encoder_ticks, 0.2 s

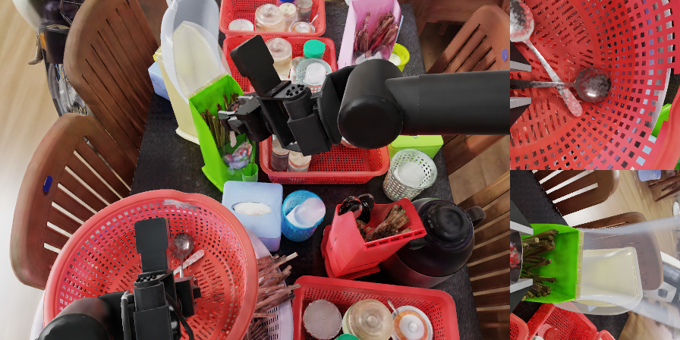R joints -92 -42 106 -102 -107 15 -35, 579 -63 294, 70 34 -63, 45 -89 1, 43. L joints -26 51 -54 -127 112 35 76, 330 119 155, 37 -10 -93, -15 -99 4, 26. Camera 142 35 880, 46 -14 -88, -30 -95 0
997,1570,3258,887,836,2224,1655,43,1748,2626,1435,606,3321,2451,2917,26

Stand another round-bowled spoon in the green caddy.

1035,1589,3275,917,868,2191,1669,32,1746,2611,1424,644,3296,2461,2888,25
